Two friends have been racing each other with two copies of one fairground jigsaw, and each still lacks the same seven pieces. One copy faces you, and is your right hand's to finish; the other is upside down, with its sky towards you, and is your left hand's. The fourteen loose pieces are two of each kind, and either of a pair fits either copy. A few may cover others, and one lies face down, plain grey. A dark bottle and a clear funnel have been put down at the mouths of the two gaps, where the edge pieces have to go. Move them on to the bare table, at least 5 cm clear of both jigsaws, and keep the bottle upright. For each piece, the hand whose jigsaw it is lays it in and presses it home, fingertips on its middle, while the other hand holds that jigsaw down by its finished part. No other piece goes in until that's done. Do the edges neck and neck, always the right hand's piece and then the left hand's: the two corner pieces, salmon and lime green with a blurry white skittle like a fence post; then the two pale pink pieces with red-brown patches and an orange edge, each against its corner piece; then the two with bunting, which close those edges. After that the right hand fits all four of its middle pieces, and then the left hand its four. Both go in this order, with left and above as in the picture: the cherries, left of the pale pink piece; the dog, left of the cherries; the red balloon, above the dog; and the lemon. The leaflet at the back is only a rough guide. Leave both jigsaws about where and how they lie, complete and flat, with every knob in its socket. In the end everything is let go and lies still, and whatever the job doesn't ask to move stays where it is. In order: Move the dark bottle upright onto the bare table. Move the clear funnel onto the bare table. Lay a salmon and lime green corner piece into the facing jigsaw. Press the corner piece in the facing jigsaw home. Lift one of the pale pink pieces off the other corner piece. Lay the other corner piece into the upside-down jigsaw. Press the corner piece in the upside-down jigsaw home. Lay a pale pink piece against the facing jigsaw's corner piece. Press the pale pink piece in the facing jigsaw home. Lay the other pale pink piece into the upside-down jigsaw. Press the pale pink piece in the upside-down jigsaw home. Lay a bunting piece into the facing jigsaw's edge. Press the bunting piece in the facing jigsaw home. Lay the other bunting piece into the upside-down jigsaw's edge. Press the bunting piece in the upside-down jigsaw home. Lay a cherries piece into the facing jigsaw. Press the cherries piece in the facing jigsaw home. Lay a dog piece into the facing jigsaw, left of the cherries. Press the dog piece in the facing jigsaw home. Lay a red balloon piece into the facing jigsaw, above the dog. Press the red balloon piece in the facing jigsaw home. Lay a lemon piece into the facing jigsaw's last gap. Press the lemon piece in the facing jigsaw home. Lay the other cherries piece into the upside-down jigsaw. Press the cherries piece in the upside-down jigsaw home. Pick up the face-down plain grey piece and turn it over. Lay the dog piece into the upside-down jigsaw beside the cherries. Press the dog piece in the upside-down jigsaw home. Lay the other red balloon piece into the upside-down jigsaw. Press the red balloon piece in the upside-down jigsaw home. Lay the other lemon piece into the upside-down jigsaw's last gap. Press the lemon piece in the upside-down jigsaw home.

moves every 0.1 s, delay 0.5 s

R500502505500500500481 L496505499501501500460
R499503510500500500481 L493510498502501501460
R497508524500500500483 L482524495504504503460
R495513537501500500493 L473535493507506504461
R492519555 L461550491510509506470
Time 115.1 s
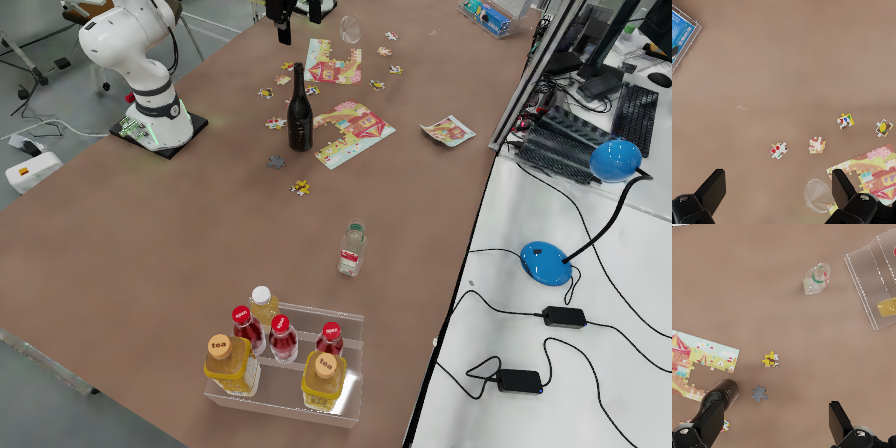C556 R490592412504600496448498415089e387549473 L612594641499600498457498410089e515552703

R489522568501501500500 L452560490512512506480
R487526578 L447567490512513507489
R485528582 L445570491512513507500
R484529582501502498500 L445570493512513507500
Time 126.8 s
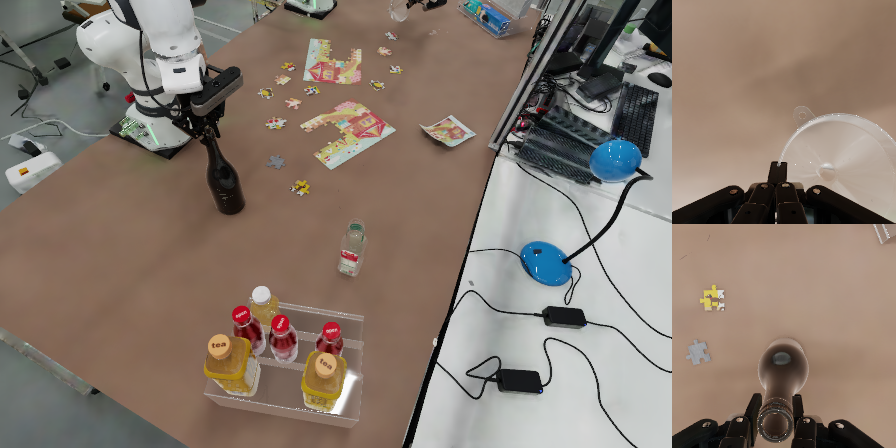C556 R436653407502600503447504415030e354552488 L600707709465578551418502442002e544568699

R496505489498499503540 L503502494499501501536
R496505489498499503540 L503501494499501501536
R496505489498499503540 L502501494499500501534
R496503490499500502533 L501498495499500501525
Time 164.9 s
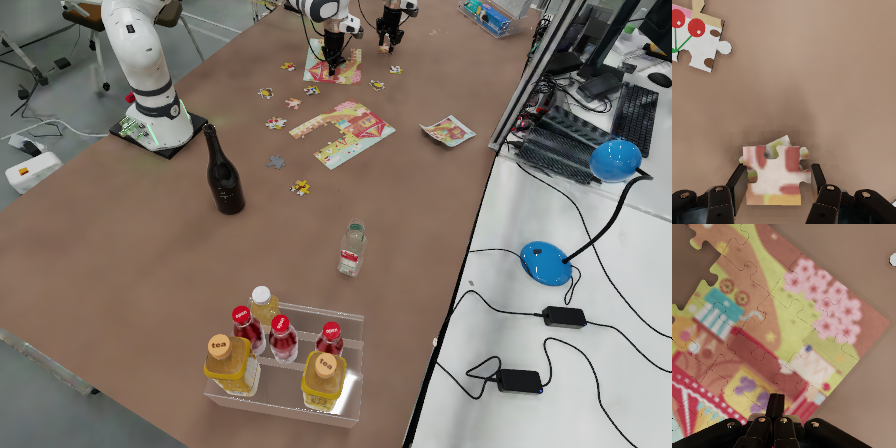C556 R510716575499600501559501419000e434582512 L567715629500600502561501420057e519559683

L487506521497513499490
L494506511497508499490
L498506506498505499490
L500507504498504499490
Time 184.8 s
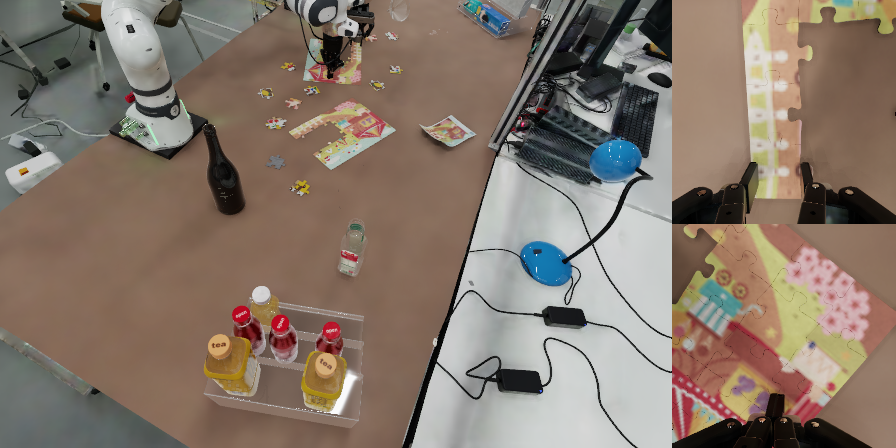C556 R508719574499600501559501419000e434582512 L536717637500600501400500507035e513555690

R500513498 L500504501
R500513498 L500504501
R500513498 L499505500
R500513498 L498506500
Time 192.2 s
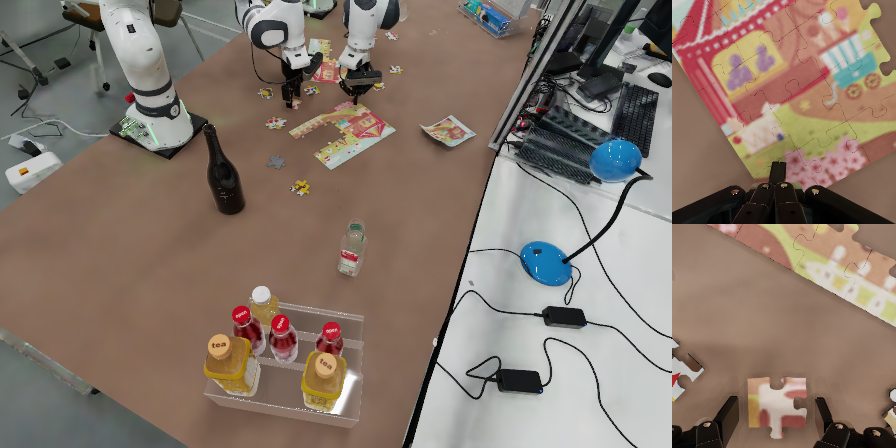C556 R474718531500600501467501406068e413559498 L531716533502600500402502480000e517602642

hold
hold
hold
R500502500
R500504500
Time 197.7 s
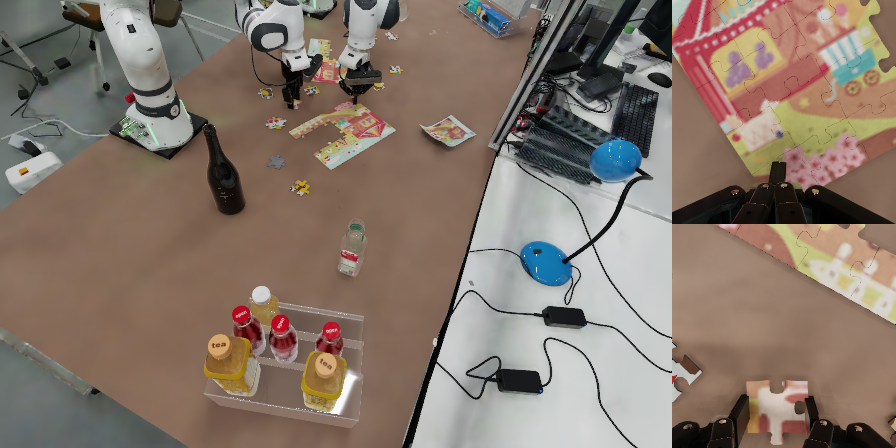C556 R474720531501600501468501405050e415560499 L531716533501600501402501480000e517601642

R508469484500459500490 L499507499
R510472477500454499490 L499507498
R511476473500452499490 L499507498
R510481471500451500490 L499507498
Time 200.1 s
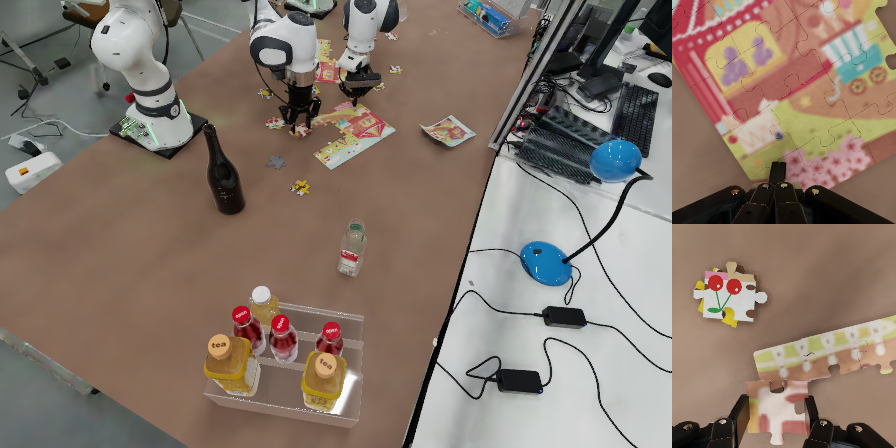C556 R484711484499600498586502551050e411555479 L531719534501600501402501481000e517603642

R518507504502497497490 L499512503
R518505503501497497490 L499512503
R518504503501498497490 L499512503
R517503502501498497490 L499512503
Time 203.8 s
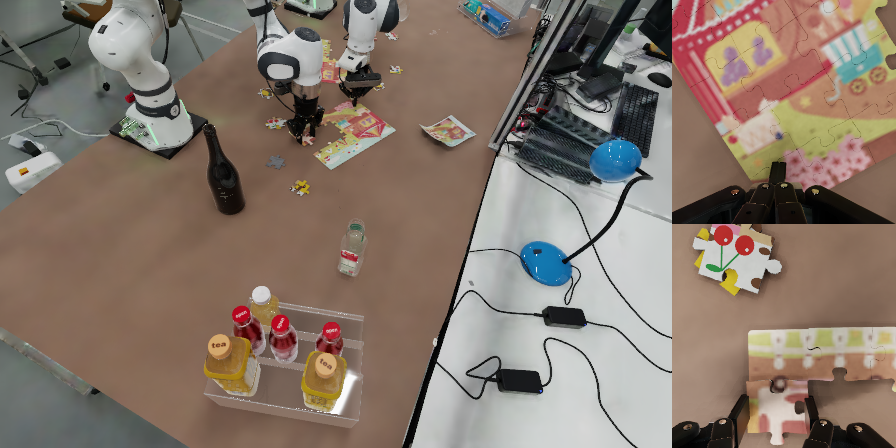C556 R488719483499600500575501566050e420560476 L531719534501600501402501481000e517603642

L499512503
L499512503
R502500500 L499512503
L499512503
L499512503
L499512503
L499512503
L499512503
L499512503
L499512503
L499512503
L499512503
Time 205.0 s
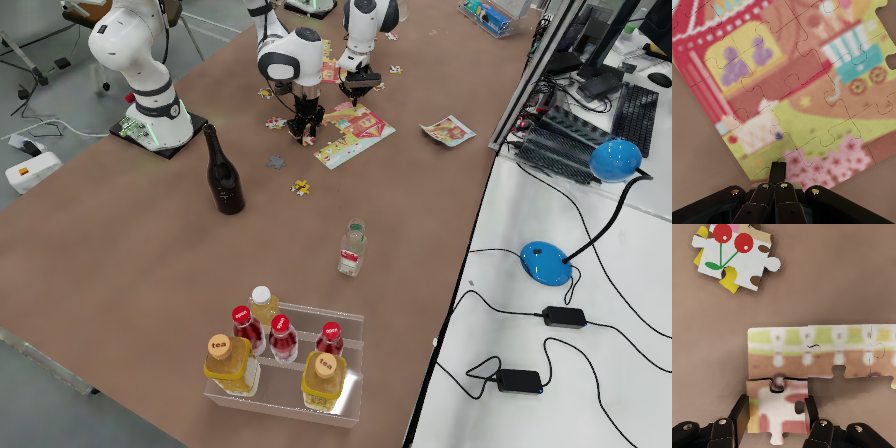C556 R489719482499600500575501566050e420560476 L531719534501600501402501481000e517603642

L499512503
L499512503
L499512503
L499512503
L499512503
L499512503
L499512503
L499512503
L499512503
R499501501 L499512503
L499512503
L499512503
L499512503
L499512503
L499512503
L499512503
L499512503
L499512503
R500500500500500500514 L499512503
L499512503
L499512503
R500500500500500500496 L499512503
R500500500500500500488 L499512503
R500500500500500500488 L499512503
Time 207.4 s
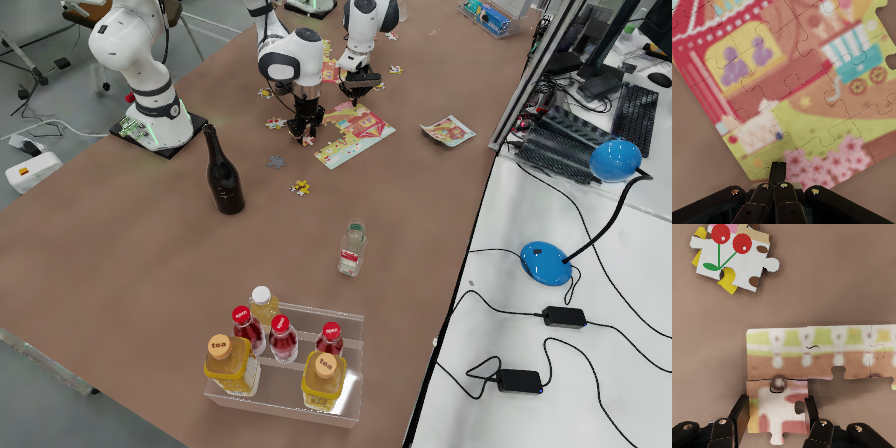C556 R489719483499600500576501566050e420560476 L531719534501600501402501481000e517603642

L499512503
L499512503
L499512503
L499512503
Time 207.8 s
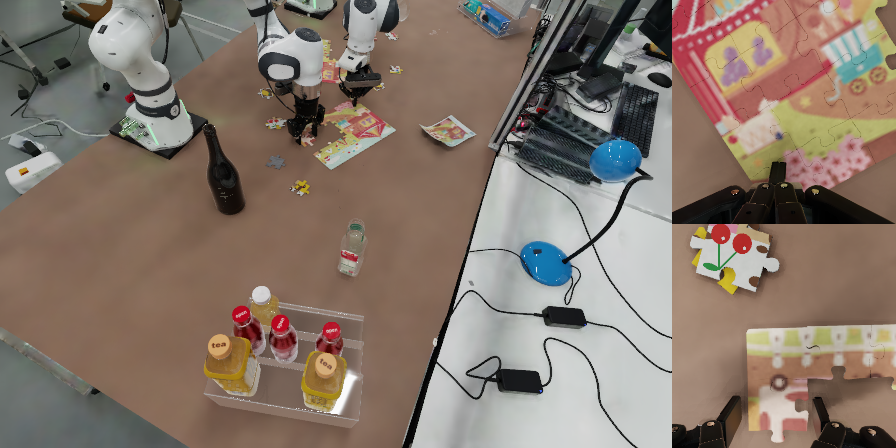C556 R489719483499600500576501566059e420560476 L531719534501600501402501481000e517603642

R500497500500500500505 L499512503
R500494500500500500505 L499512503
R500491499500500500460 L499512503
R500489498500500500460 L499512503
R500490499500500500460 L499512503
R499492499500500500460 L499512503
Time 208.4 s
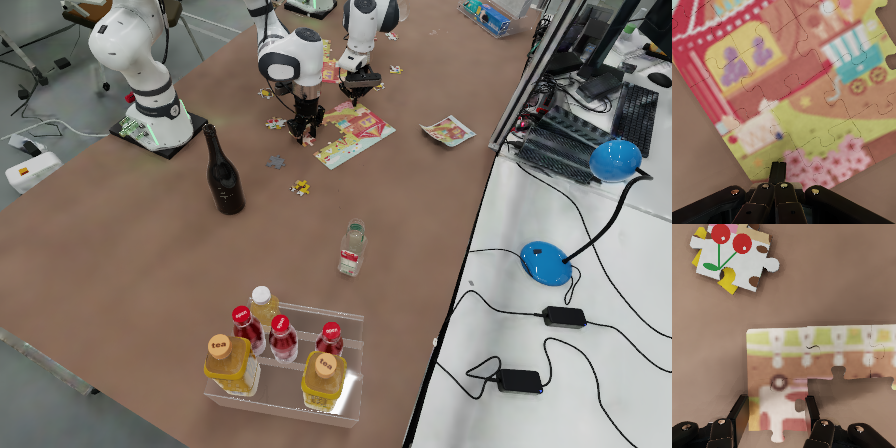C556 R489719483499600500576501566052e420560476 L531719534501600501402501481000e517603642

R498494499500499500462 L499512503
R498496499500499500471 L499512503
R498497499499499500481 L499512503
R498499499499499500490 L499512503
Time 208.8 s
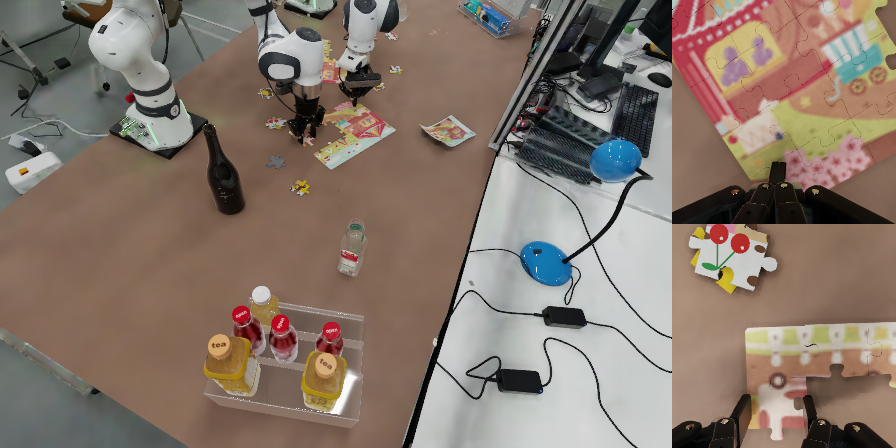C556 R489719483499600500576501565043e420560476 L531719534501600501402501481000e517603642

R498499499 L499512503
R498500499 L499512503
R498501498 L499512503
R498502498 L499512503
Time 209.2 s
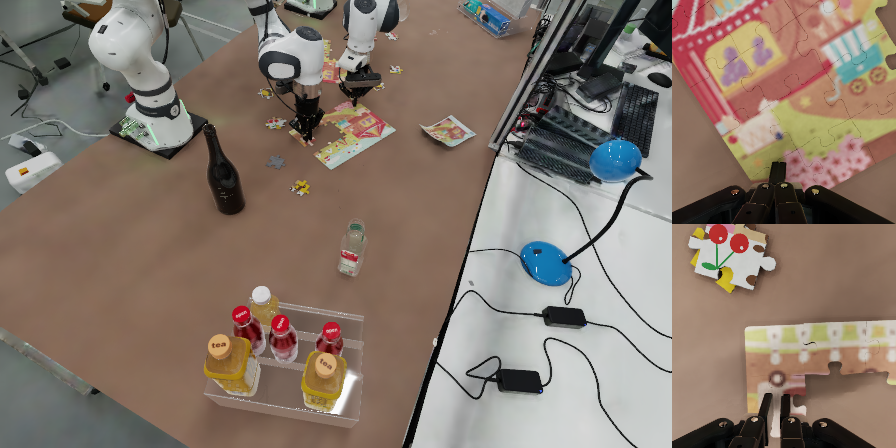C556 R489718482499600500576501565005e420560476 L531719534501600501402501481000e517603642

R498503498 L499512503
R498503498 L499512503
R497503498 L499512503
R498503498 L499512503
R497505498 L499512503
R496506498 L499512503
R495508498 L499512503
R494510498 L499512503
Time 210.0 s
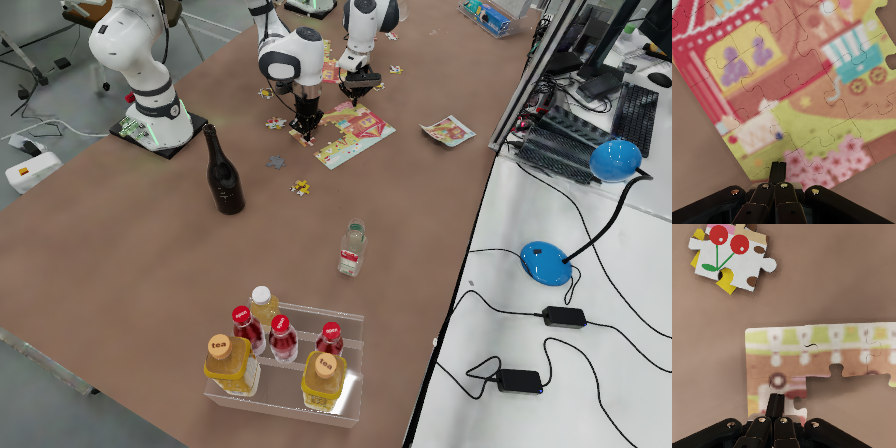C556 R489719483499600500576501565000e420560476 L531719534501600501402501481000e517603642

R494509498 L499512503
R494509498 L499512503
R494509498 L499512503
R494509498 L499512503
R494509498 L499512503
R494509498 L499512503
R494509498 L499512503
R494509498 L499512503
R494509498 L499504502
R494509498 L499495501
R494509498 L499490501500499500540
R494509498 L500484501500499500540
R497502499 L502475513500500500540
R500495500 L504467525500500501540
R500490500 L507468550501500501540
R500486500500500500500 L509472571501500501538
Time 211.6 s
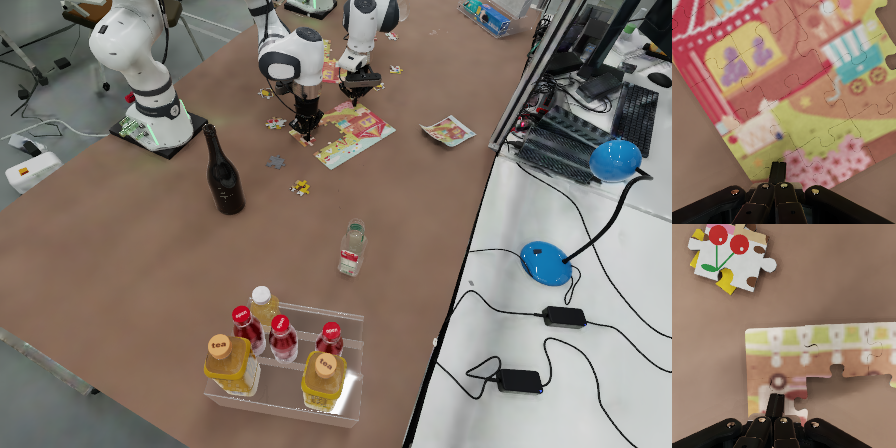C556 R489719483499600500577501564000e420560477 L531719533501600500402501481001e517602642

R501476510500507500500 L509479587501501501529
R503467519500514500500 L508485597501501502520
R507467540500523499500 L507488601501501502511
R510470556499530499500 L506488602
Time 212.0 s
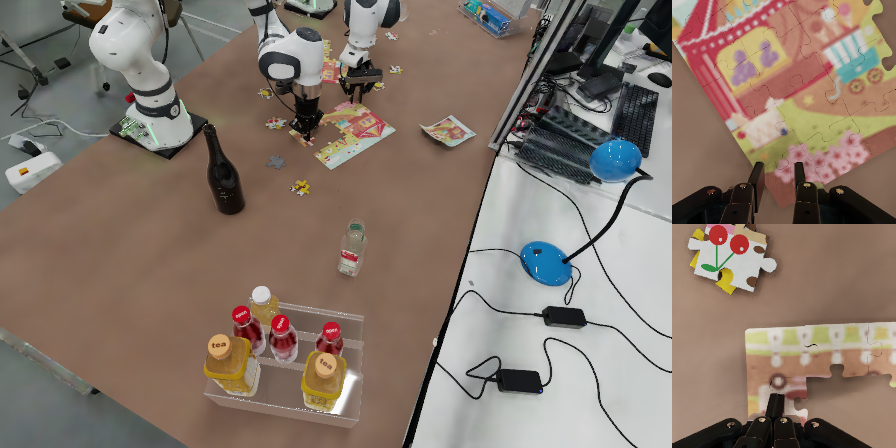C556 R489719483499600500577501564000e419560477 L533713536502600500402502481038e518596645

R512479569500534500500 L505488601501501501500
R513488575500536500500 L504487599
R515494574500537500500 L504487596
R517499573500538501500 L504487594499501501500
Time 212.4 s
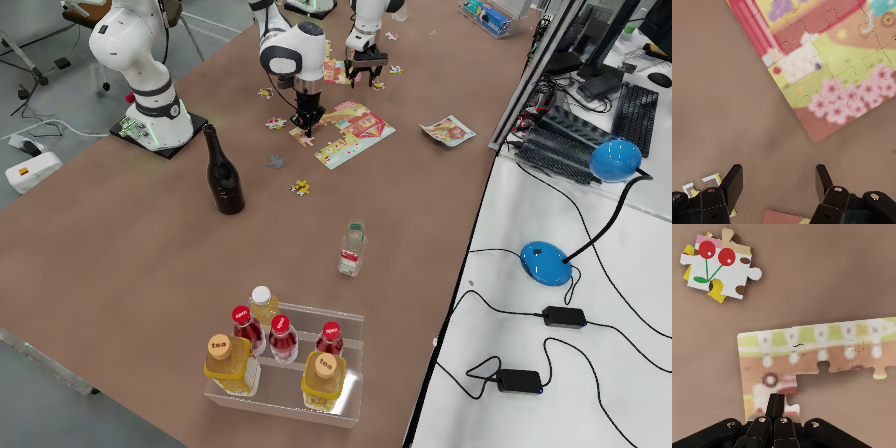C556 R490715486499600500582501557000e417559478 L538711554502600500402502481066e520583654

R520503572500538501500 L506487593
R522505571500538501500 L506487592
R523505570500538501500 L507487591
R524506570499539501500 L507488590499501500500
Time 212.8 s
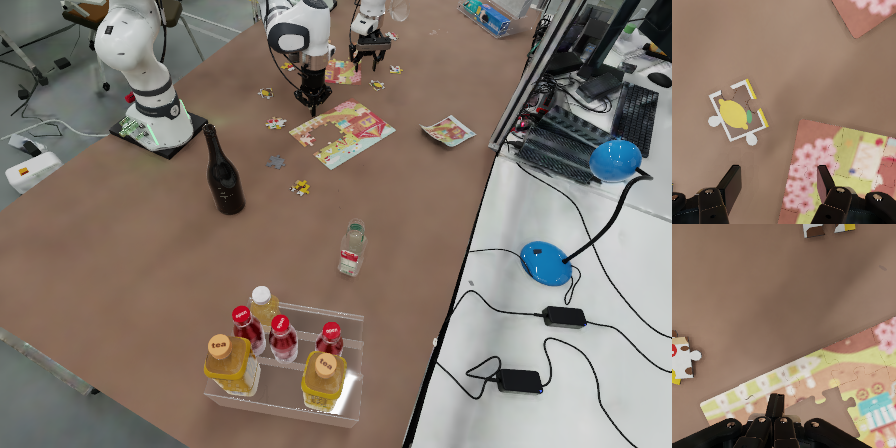C556 R494708506500600500597500526000e415558484 L542711580502600501402502483067e521570667

R525505570499539501500 L508488589
R525506570499538501500 L508488588
R526507570499538501500 L509491587
R526509569499538501500 L510493585499501498500
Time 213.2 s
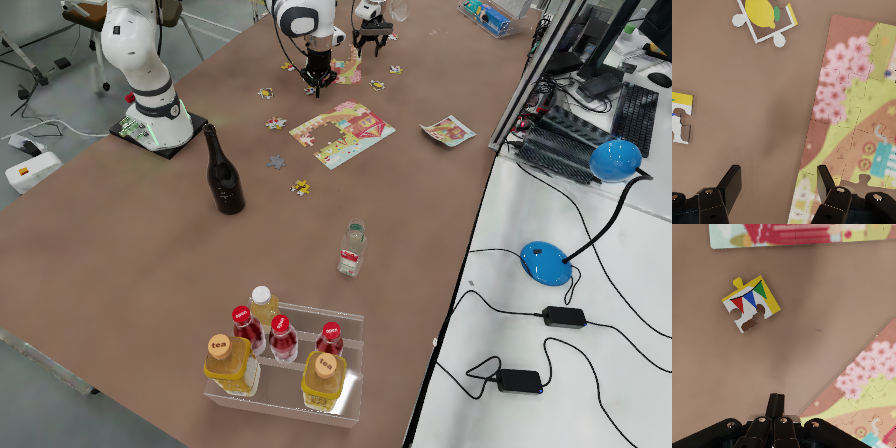C556 R497707530500600501599500486000e419561492 L546711605501600501401501484067e518561680

R524514561499533501500 L509501574
R522518553499528501500 L508507563
R517521533499519501500 L504511540
R514523516499511501500 L501513522
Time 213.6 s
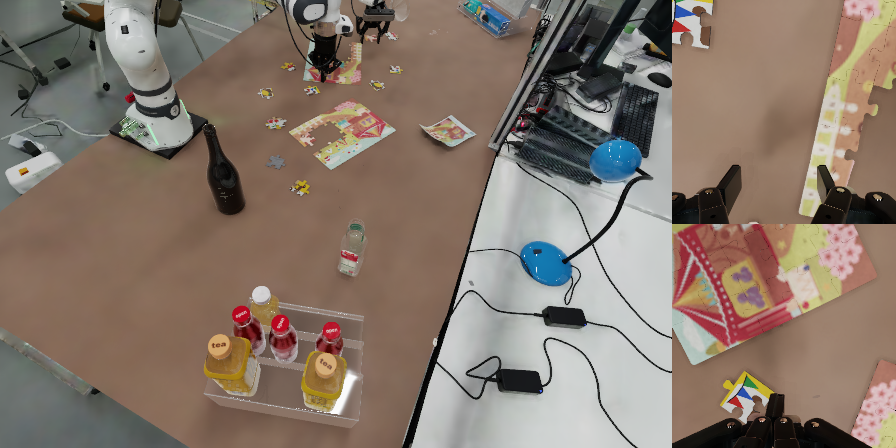C556 R502707553500600502586501449000e424567501 L550711631499600501401499485067e514555692

R510520504499506501500 L500511509
R508517498499503501500 L500511502
R506512497 L500510500
R505509498 L501508500
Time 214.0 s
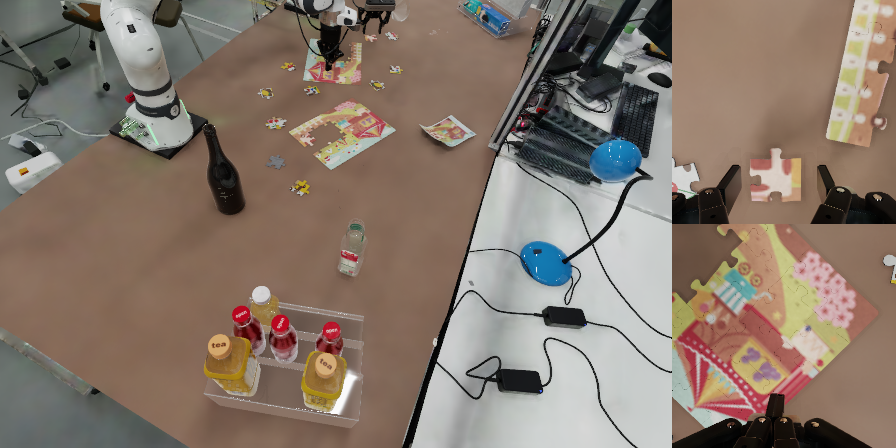C556 R507709572500600502565501424000e428575510 L553713652500600500401500486067e511552698

R504506498 L501505499
R504504498 L502503498
R503503498 L502501497
R503503498 L502500497
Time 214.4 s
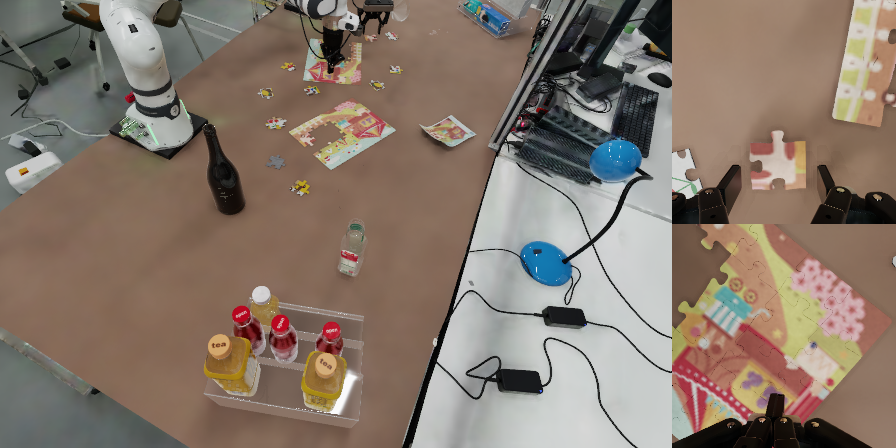C556 R508714575499600501560501420000e431580514 L553716656501600500401501488067e514553698

R503503498 L502500497
R503503498 L502500497
R502502499 L502500497
L501500498
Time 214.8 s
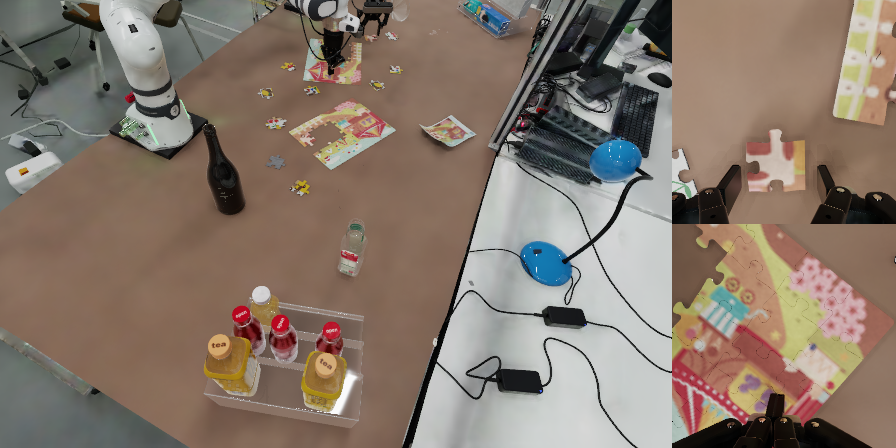C556 R509715575499600501559501420000e432581514 L553717657501600500401501488067e516553697

hold
hold
hold
hold
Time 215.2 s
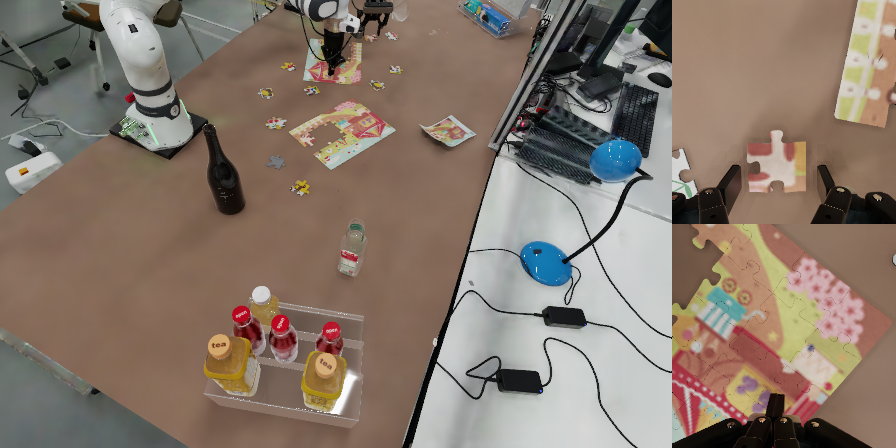C556 R509716575499600501559501419000e432581514 L553717656501600500401501487067e516554697

L500501500
L500503500
L501504500
L501505500
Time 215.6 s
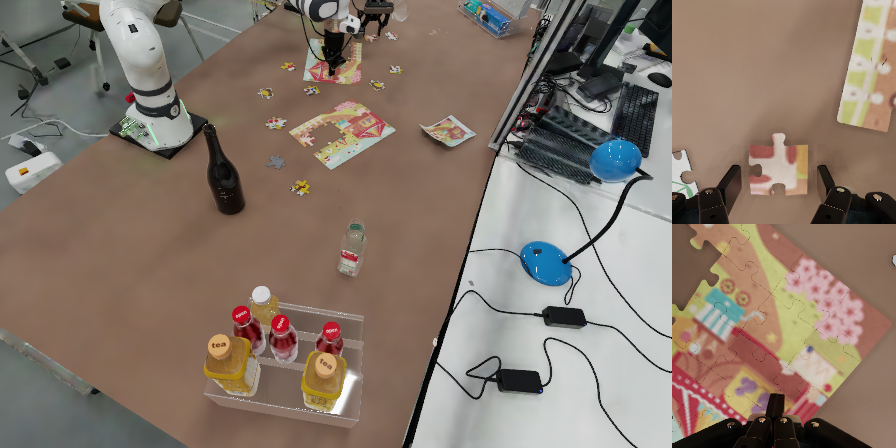C556 R510716575499600501559501419000e432582514 L553718656501600500401501486067e516554697

L501506499500501500500
L501506499
L501505498
L500504498
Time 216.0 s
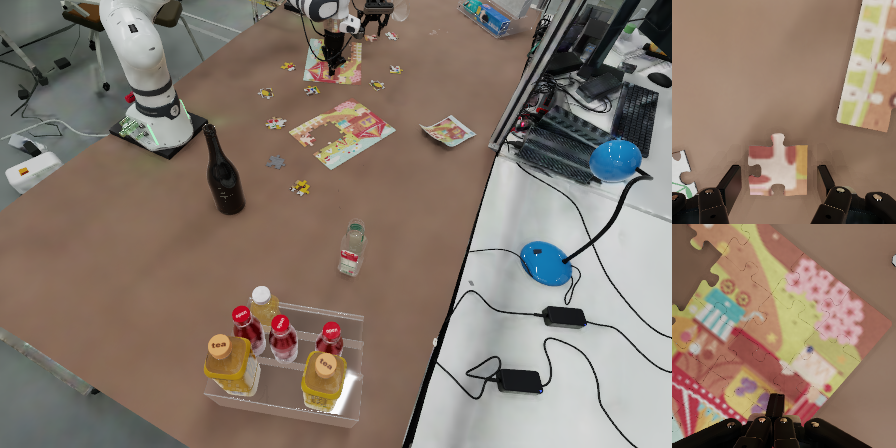C556 R510716575499600501559501419000e432582514 L553718656501600500401501486067e517554697

L500503498
L500501498
L501500498
L501500498
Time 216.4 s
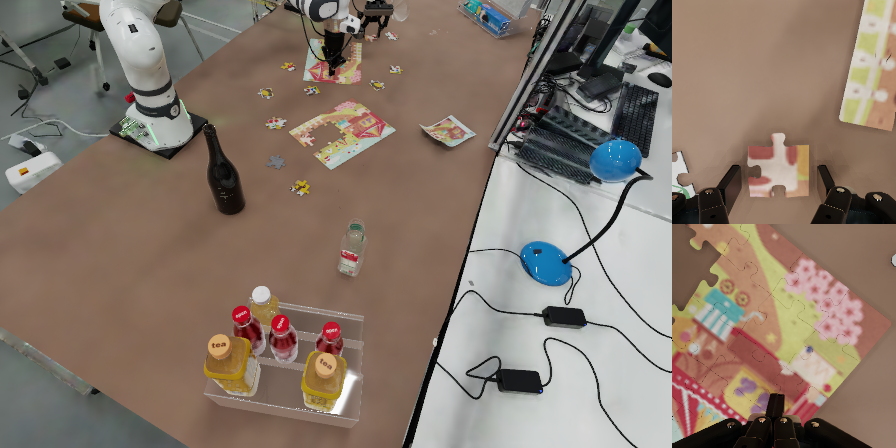C556 R510716575499600501559501419000e433582514 L553719656501600501401501487067e518555696

L501500498
hold
hold
hold
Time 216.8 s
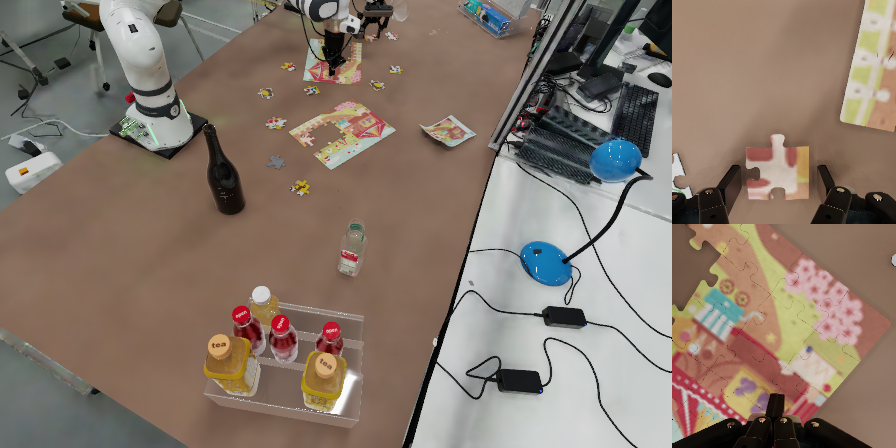C556 R510716575499600501559501419000e433582514 L553720656501600501401501487067e519555695

hold
L500500500500500500495
L500500500500500500495
hold
hold
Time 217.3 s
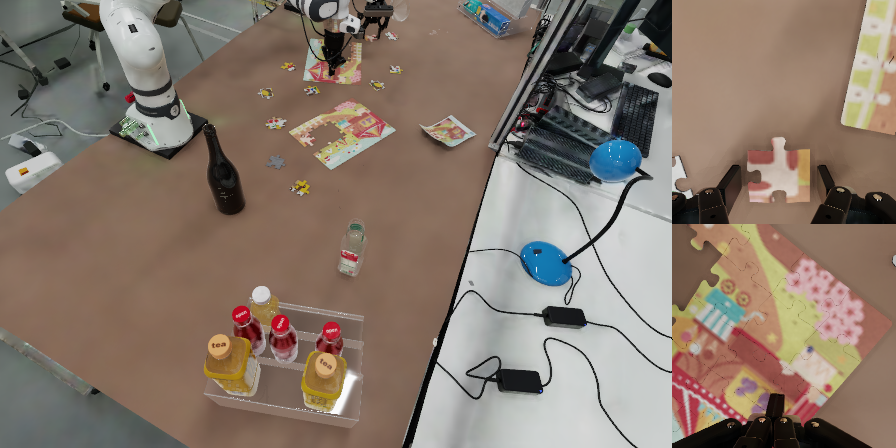C556 R510716575499600501559501419000e433582514 L553720656501600500401501487067e519555695

L500500500500500500495
L500500500500500500495
hold
hold
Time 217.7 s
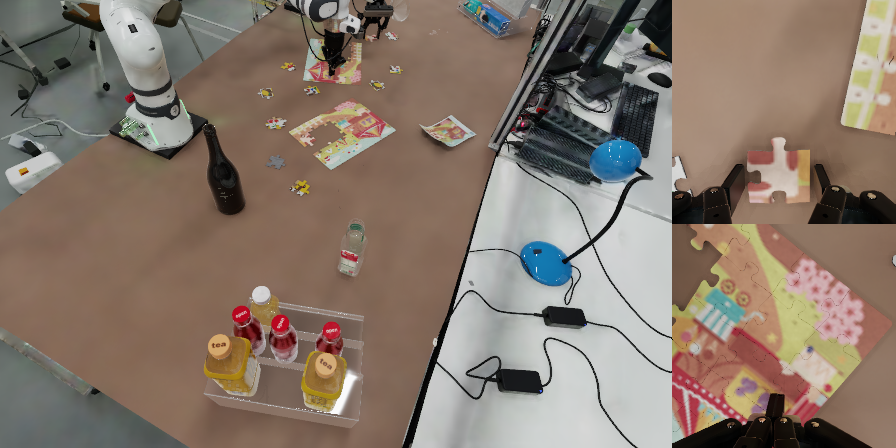C556 R510716575499600501559501419000e433582514 L553720656501600500401501487062e519555695

L500500500500500500495
L500500500500500500495
L500500500500500500489
L500500500500500500493
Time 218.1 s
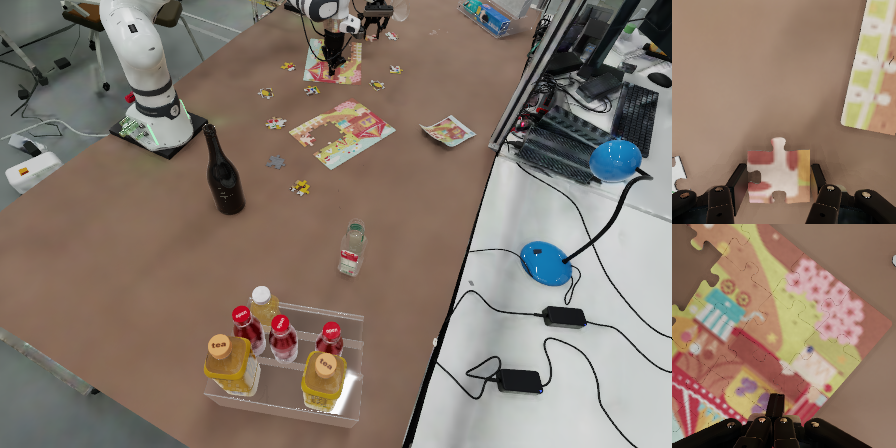C556 R510716575499600501559501419000e433582514 L553720656501600500401501487057e519555695

L500500500500500500494
L499498500500500500494
hold
R500502499 L499496500500500500460
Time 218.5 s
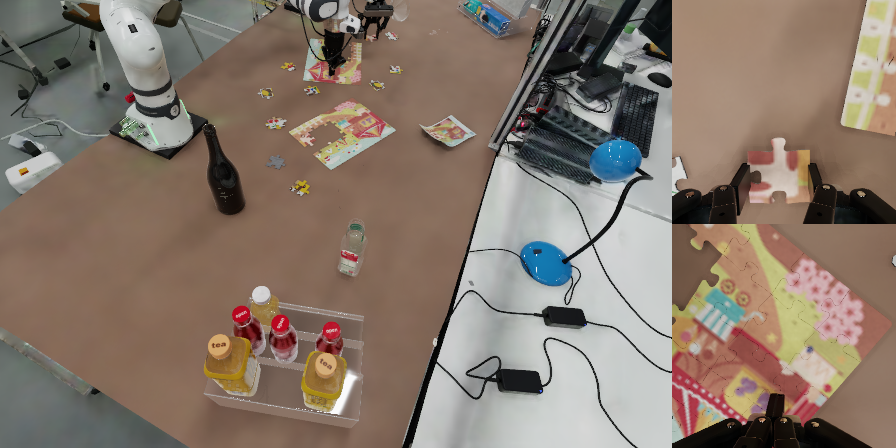C556 R510716575499600501559501419000e433582514 L554720655501600500401501487051e519555695

R500504499 L499494500
R500506499 L499489500
R500508500 L500485500500502500490
R500508501 L498480501500511500490
R501508501 L496476503501520500490
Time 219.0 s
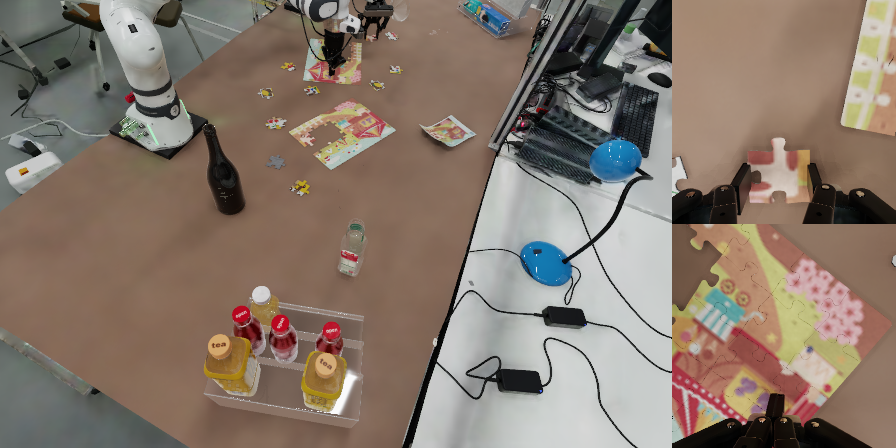C556 R510716575499600501559501419000e433582514 L554720655501600500401501487051e519555695

R502507502 L488475502502530500490
R502507502 L481476501503538500490
R502506502 L474479499503543500490
R503507502 L471483497502546500490
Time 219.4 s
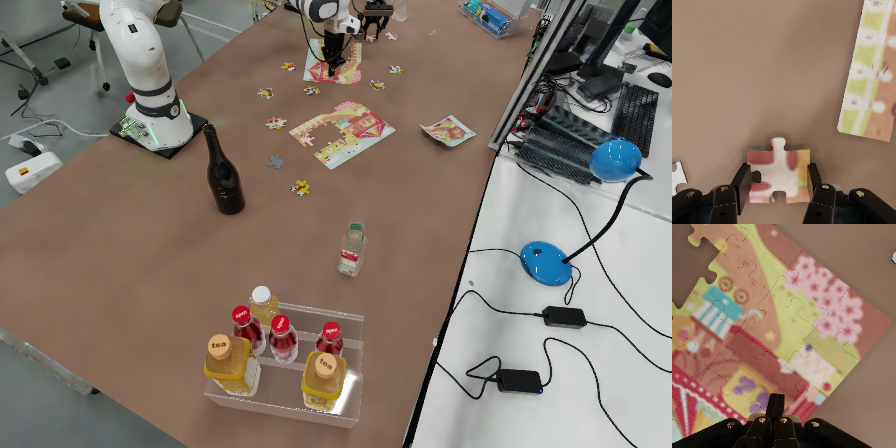C556 R509717574499600500559501419000e433582514 L553719653502600499401501488051e518555695

R503507502 L468487495502547500490
R503507502 L467489494502548500490
R503507502 L467492493502548500490
R503507503 L467493493502548500490
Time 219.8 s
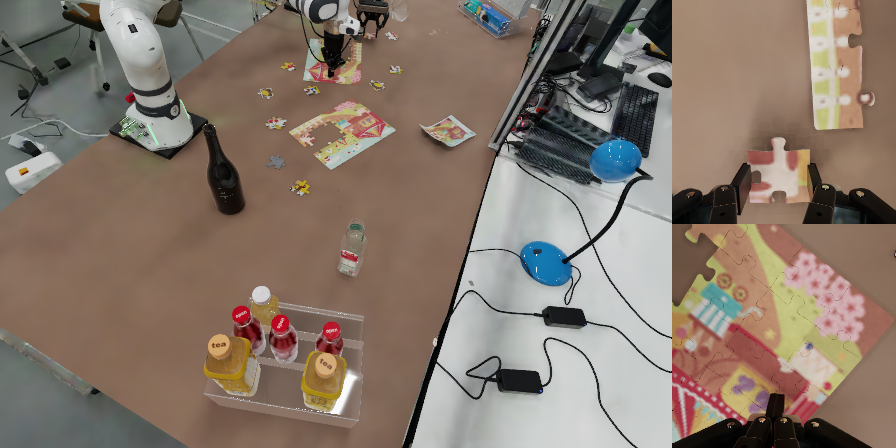C556 R509717574498600500559501419000e433582514 L551714650501600498402502517051e512552697

R502506502 L468494493502548500490
R502505502 L468495493502548500490
R501505501 L469496493502548500490
R500506500 L469498493502547500490
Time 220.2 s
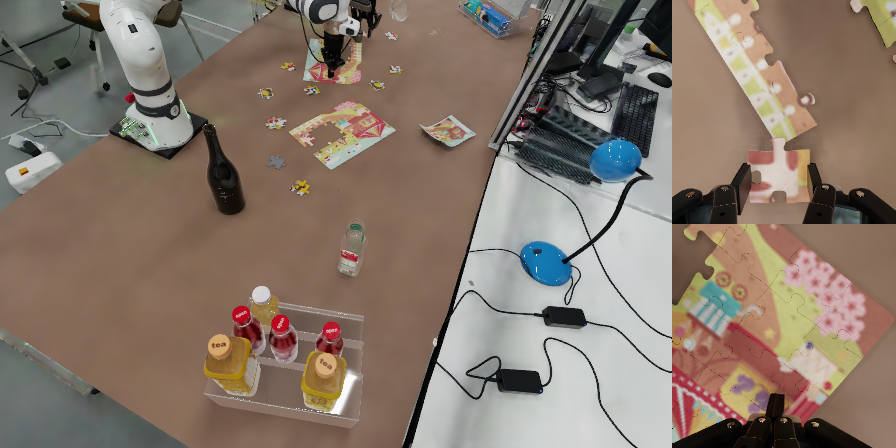C556 R509718574498600500559501419000e433582514 L543712646501600497420503560051e506551698

R500508500 L472501494502542500490
R499510500 L475504495502537500490
R499511499 L483508499502525501490
R498513499 L489512501502515501490
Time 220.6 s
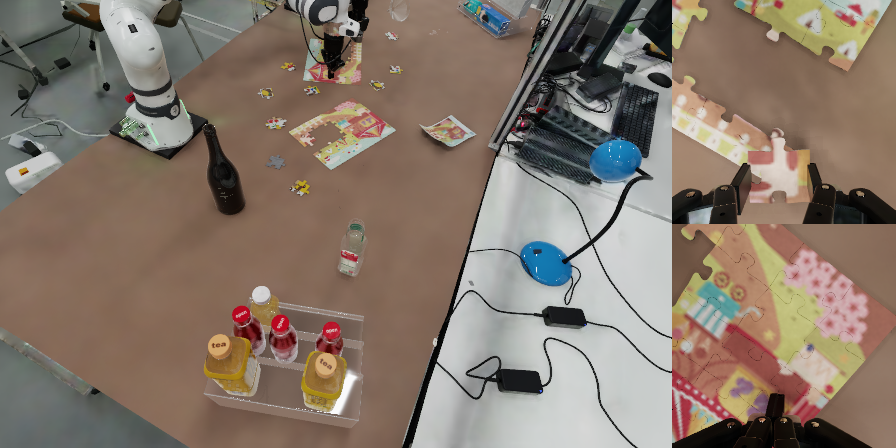C556 R509719574499600500559501419000e433583515 L534712641501600497458503591051e504551697

R498513499 L494513501501508501490
R498513499 L497513500501504501490
R498513499 L500512500
R498513499 L500510499
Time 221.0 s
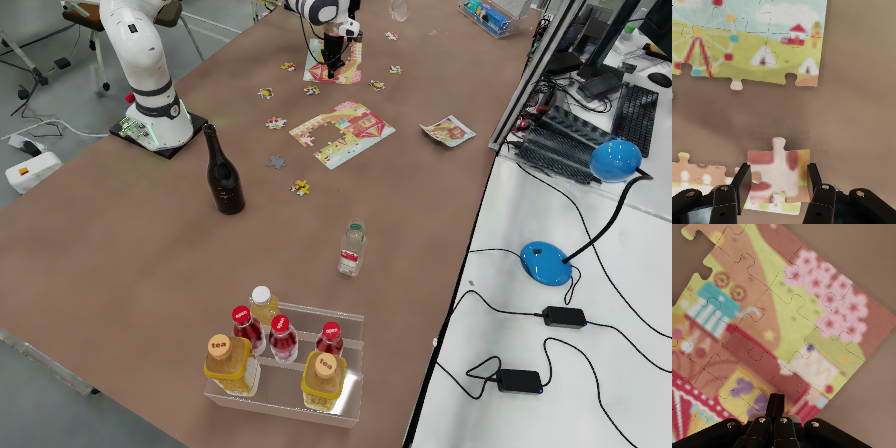C556 R509719574499600500559501419000e433583515 L527712637501600498497503600051e502551696

R498513499 L500508498
R498513499 L499506498
R498513499 L499505498
R498513499 L499504498
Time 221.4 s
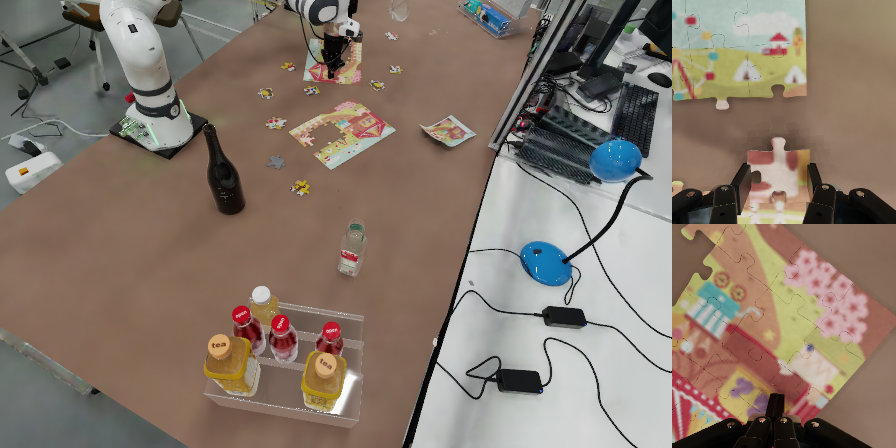C556 R509719574499600501559501419000e433583515 L525715638500600499506501600051e505552693

R498513499 L499503498
R498513499 L499502498
R498513499
R498513499
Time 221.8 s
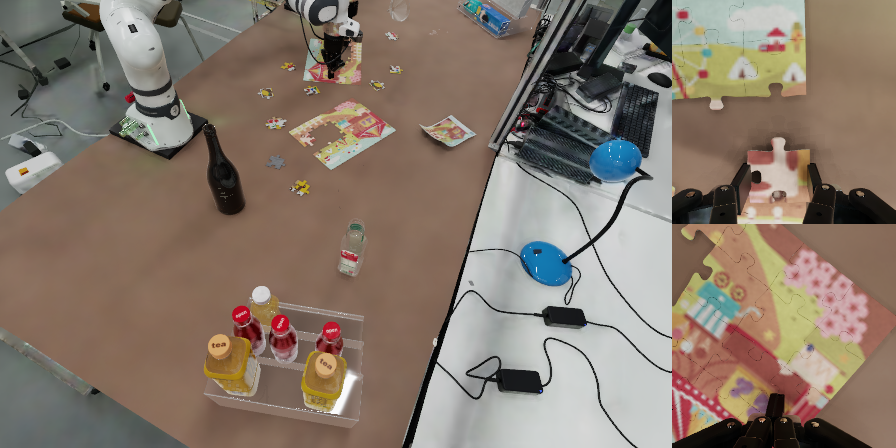C556 R509719574499600501559501419000e433583515 L525718638500600499507501600051e508553691

R498513499
R498513499
R498513499
R498513499
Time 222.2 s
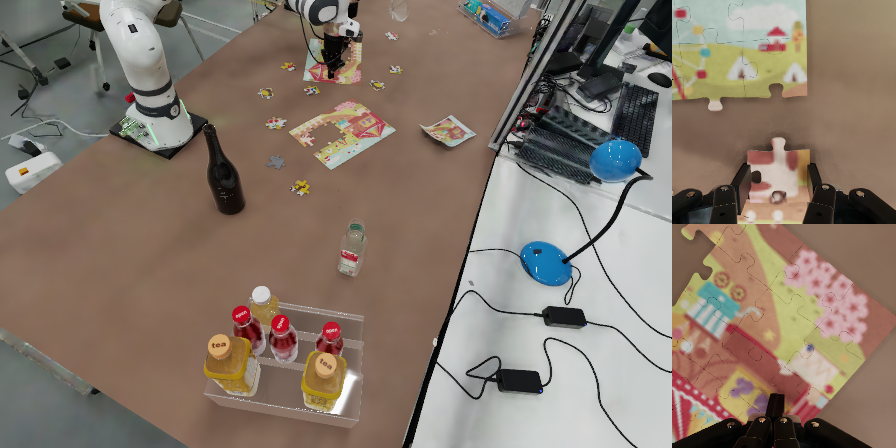C556 R509719574499600501559501419000e433583515 L525718638499600499506501600051e509554690

R498513499
R498513499
R498513499 L501501501
R498513499 L502501501
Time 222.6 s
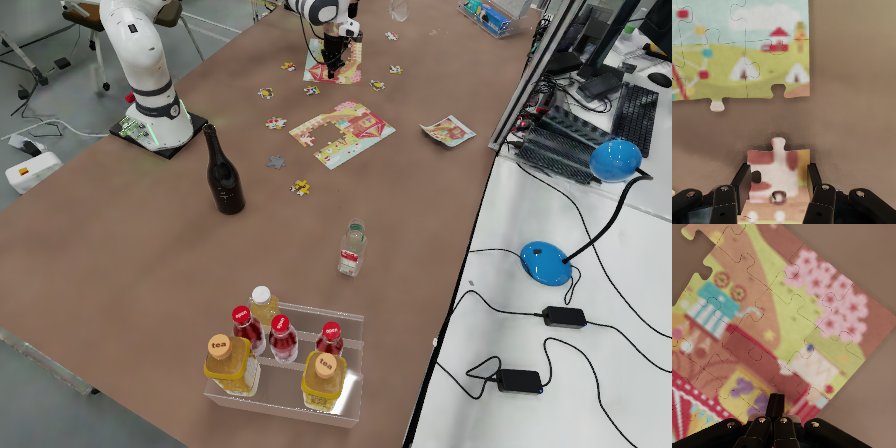C556 R509719574499600501559501419000e433583515 L525718638499600499506501600051e509554689

R498513499 L501501501
R498513499
R498513499
R498513499
R498513499
R498513499
R498513499
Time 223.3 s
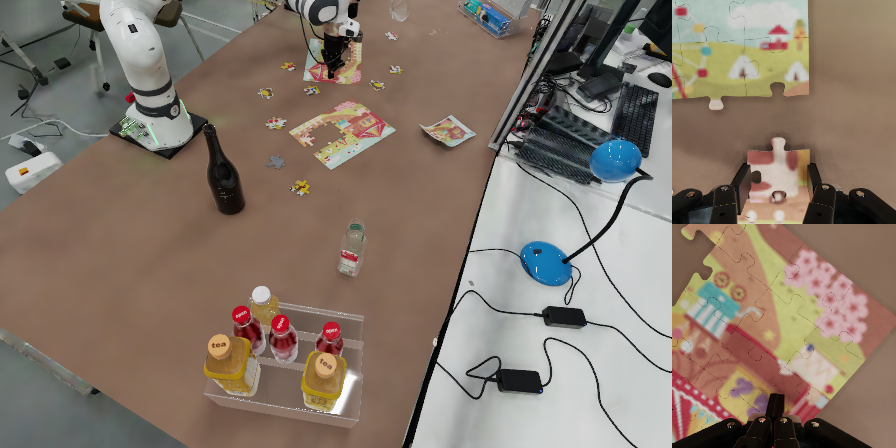C556 R509719574499600501559501419000e433583515 L525719638499600499506501600051e510554689

R498513499
R498513499 L500501500500501499490
R498513499
R498513499
R498513499
R498513499
R498513499
R498513499
R498513499
